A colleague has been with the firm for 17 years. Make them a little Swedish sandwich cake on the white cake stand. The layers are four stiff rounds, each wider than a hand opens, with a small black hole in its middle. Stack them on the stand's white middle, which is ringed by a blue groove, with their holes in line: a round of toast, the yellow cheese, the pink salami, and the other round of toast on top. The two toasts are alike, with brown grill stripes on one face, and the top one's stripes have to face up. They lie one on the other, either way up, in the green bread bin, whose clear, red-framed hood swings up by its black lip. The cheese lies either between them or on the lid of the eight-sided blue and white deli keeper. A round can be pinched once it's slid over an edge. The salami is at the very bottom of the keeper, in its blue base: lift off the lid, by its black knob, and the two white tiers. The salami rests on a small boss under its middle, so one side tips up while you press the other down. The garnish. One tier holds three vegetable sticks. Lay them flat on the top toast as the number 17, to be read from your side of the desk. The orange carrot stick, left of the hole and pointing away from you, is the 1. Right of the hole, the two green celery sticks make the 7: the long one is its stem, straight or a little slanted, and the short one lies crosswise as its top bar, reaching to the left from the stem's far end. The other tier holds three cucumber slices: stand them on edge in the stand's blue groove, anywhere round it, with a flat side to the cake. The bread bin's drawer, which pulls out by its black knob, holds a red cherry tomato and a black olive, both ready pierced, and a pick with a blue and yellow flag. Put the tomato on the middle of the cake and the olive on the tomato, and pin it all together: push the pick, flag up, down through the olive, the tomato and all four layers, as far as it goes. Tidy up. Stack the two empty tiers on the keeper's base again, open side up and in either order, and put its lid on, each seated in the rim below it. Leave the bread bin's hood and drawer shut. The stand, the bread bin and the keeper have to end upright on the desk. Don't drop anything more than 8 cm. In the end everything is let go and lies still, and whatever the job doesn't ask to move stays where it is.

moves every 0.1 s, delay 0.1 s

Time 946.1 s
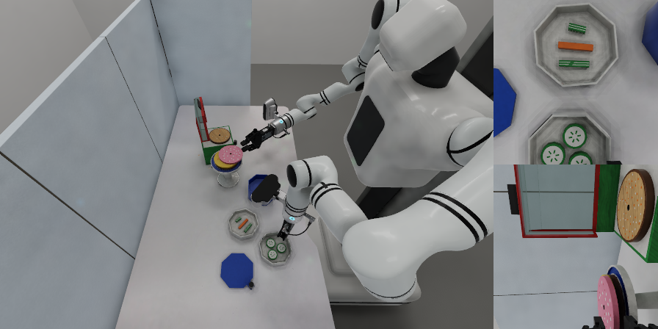C550 R497646393420507440505600504027e604605443 L534674321501600500558500581000e546575271

R500493500
R499497499
R495499496
R493499494
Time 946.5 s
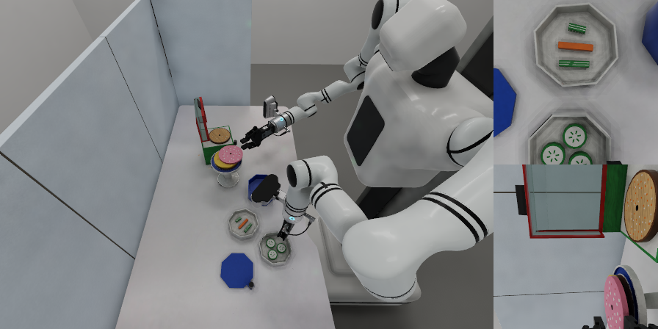C550 R497644393420507441505600504027e605605444 L534674321501600500558500581000e546575271

R494498494
R495499495
R495500495
R494500495
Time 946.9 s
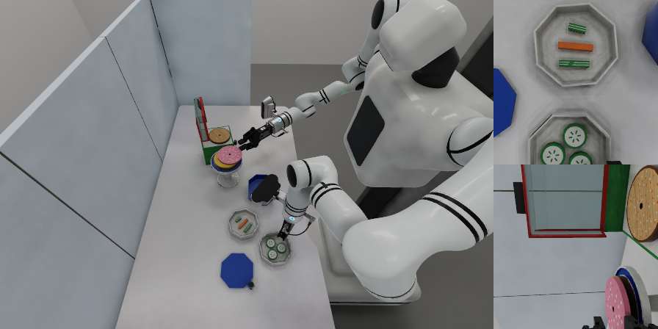C550 R495644391420507440505600504027e603605444 L534674321501600500558500581000e546575271

R494499495
R494499496
R494499496
R496499498
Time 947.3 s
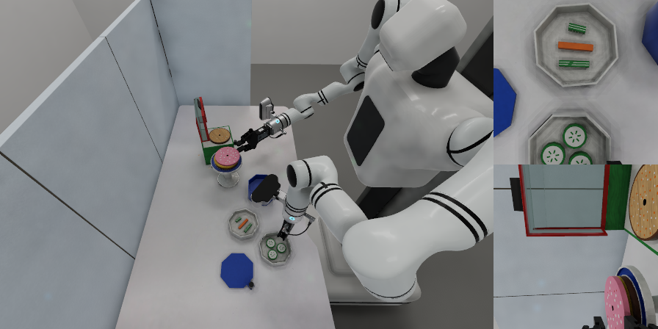C550 R493644389420507440506600504027e602606443 L534674321501600500558500581000e546575271

R498499499
hold
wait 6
R499499499
R498500499
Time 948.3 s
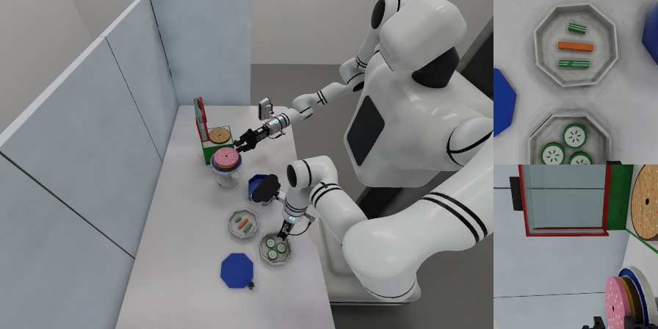C550 R492644389420507440505600504027e601606443 L534674321501600500558500581000e546575271

hold
hold
hold
hold
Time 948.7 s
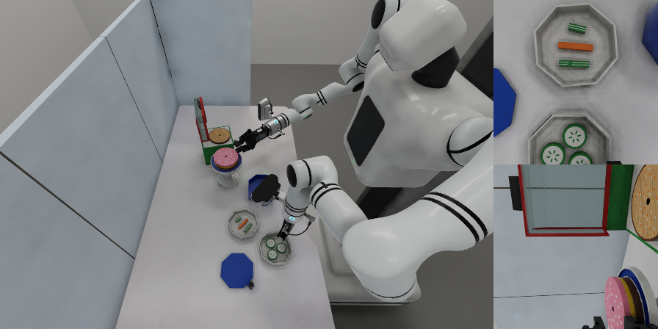C550 R491644389420507440505600504027e601606443 L534674321501600500558500581000e546575271

R505497504500500500472
R510494508501500499472
R509498507502501498484
R505502505502502497500
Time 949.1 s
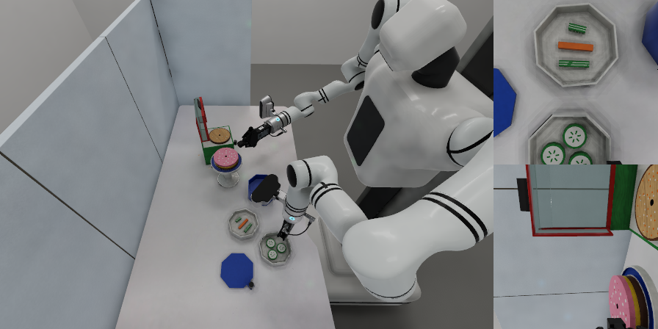C550 R493642390420507440506600505000e603605444 L534674321501600500558500581000e546575271

R503503501501502497500
R502502501502501497500
R501502501502501496500
R500502502502502497500
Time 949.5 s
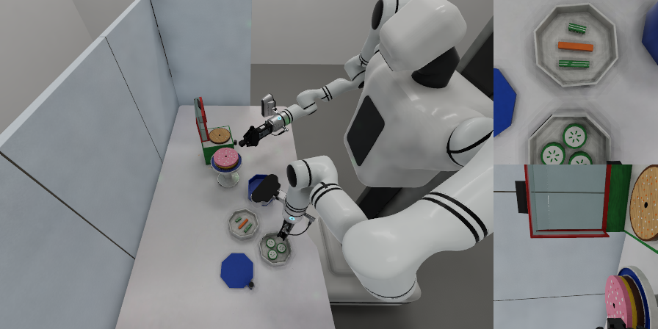C550 R494642391419511442510599506000e606604446 L534674321501600500558500581000e546575271

R500503502502502497500
R499503502501501497500
R491505508503503494500
R484507513505505490500
